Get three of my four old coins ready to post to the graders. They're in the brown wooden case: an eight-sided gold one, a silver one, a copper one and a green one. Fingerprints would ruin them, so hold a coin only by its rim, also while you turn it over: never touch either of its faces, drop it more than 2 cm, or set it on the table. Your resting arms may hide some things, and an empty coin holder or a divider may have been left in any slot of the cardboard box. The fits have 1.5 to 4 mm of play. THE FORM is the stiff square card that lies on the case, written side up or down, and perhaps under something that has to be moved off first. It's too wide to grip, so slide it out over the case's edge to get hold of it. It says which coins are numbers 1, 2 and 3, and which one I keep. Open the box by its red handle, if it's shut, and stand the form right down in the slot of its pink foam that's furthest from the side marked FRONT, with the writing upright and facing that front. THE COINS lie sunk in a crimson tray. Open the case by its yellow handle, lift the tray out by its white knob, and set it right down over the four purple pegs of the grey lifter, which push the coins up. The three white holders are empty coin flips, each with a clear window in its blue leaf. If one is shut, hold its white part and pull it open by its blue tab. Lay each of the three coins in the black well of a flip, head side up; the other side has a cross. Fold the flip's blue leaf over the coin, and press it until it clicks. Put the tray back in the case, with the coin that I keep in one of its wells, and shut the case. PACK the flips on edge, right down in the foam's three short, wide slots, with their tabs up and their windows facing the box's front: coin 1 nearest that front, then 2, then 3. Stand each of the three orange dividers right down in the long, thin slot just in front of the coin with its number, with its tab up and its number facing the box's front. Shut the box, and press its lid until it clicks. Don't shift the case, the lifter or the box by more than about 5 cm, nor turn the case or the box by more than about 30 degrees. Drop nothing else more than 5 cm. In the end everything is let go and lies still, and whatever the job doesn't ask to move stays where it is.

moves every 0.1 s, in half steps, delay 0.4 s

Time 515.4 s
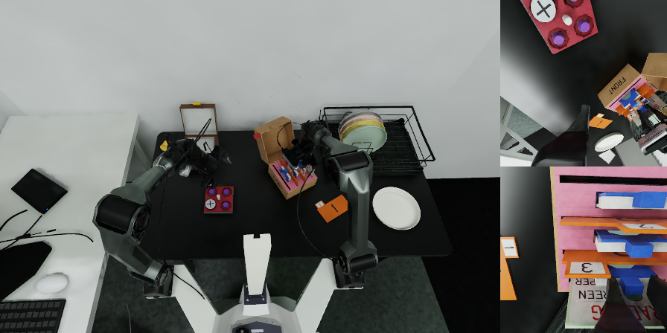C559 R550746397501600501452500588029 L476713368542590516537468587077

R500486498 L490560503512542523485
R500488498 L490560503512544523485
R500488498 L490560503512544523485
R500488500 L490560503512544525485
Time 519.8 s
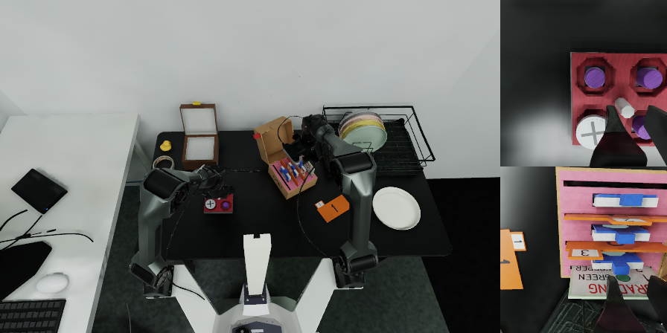C559 R550738397501600501452499588029 L466759369499599517600502498030

L494504505
L494502505
L494502505502498498470
L494502505502498498470
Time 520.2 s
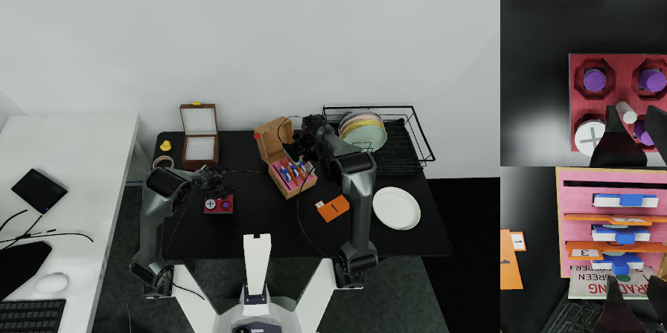C559 R550738397501600501452499588029 L466761369499599517600502498030

L494502503500498500484
L496502500500498500488
L496500500500498500488
L496500500500498500488
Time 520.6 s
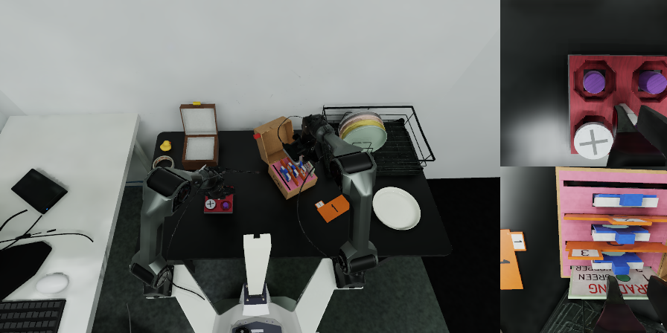C559 R550738397501600501452499588029 L466761370499598517600501498013

L496502500
hold
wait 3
L498496500
L500490500
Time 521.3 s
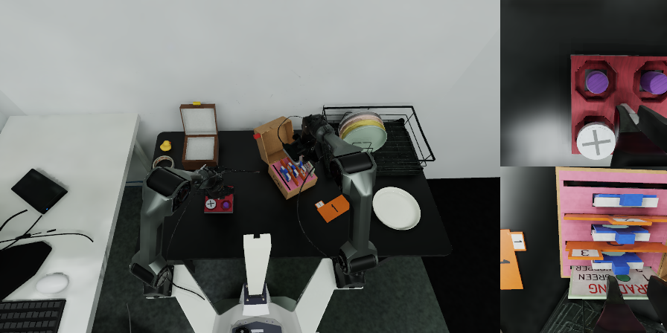C559 R550738397501600501452499588029 L466761370499598517600501499013

L500482500
L500474498
L500466498
L502460498
L504460498
L504460498
L495452514
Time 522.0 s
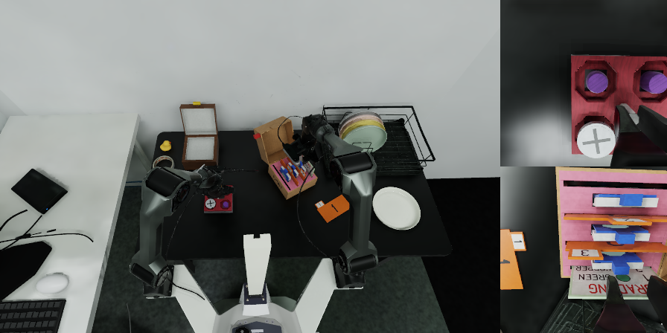C559 R550738397501600501452499588029 L466759370499598518600501499013

L489442533500498500490
L469414533
L452392522500496500490
L440378497
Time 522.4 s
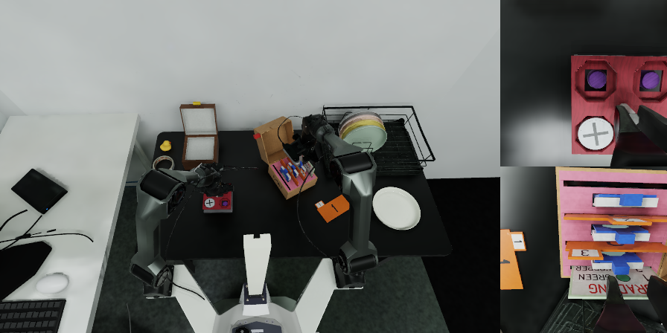C559 R550738397501600501452499588029 L465755370499598518600501500013

L436372478
L443378489
L450386507498502498490
L471414539
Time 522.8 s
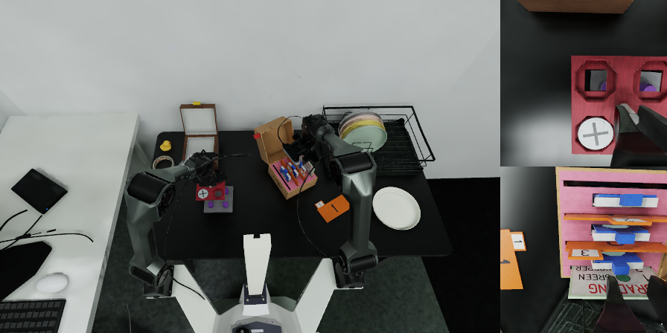C559 R550738397501600501452499588029 L456740376498598519600502503013

L488440561
L501458574497504494490
L506478548495504494490
L510492547496504496490
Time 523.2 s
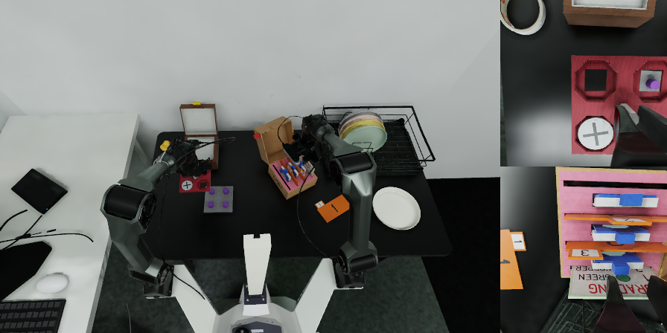C559 R550738397501600501452499588029 L446723377497598519600502505013

L513502557496506496490
L513506573498506496490
L513502555498506496490
L513508553498504496490
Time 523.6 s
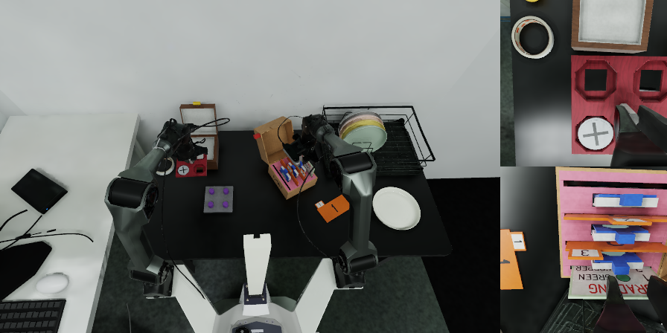C559 R550738397501600501452499588029 L444720389498598519600501505013

L513516559498504496490
L514524569500504496490
L515518551500506496490
L514522547500506496490
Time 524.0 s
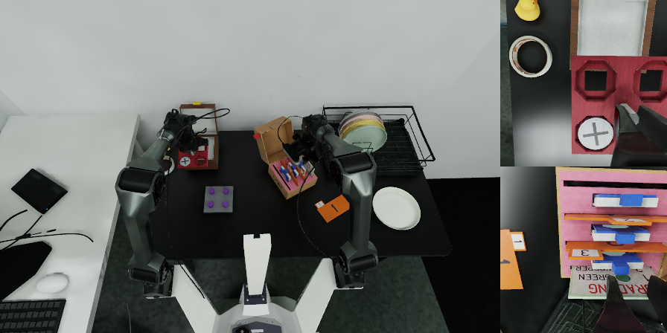C559 R550738397501600501452499588029 L444723400499598518600501504013

L515528551500506496490
L513532555500504496490
L514524541498504496490
L515522529497504494490
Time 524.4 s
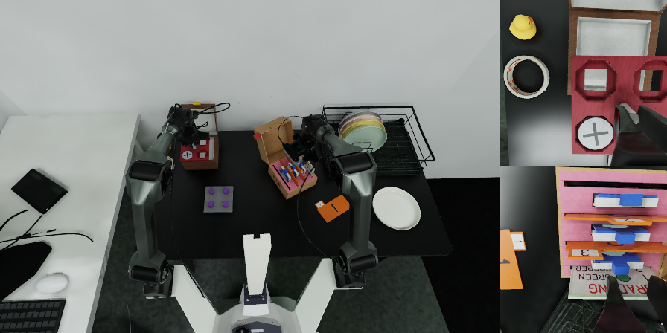C559 R550738397501600501452499588029 L444729411499598518600500503013

L516516523499506494490
L516514519501506494490
L516510517501504494490
L516504517501504494490
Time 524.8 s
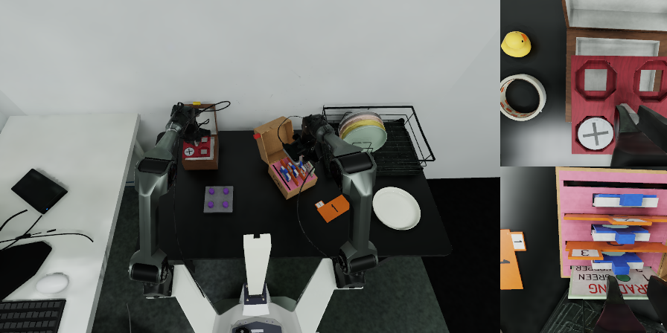C559 R550738397501600501452499588029 L443736419500598518600500503013

L518498516503504494490
L517492510504504496490
L517494509503504494490
L517496509505504491490
